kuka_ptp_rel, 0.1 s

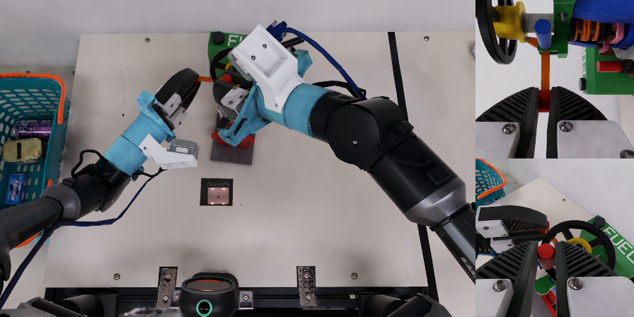R joints 30 86 -71 29 29 -37, 364 3 252, 55 61 -57, 75 -66 2, 14. L joints -19 100 -33 21 -64 81, 406 71 186, 80 -60 0, 0 1 -100, 11. Camera 106 -15 709, 28 1 -96, 0 -100 -1

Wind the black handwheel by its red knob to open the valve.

R: PTP_REL {A1 -1.15, A2 -0.27, A3 0.31, A4 1.48, A5 0.57, A6 -1.94}
R: GRIP(0.0)
L: GRIP(0.0)
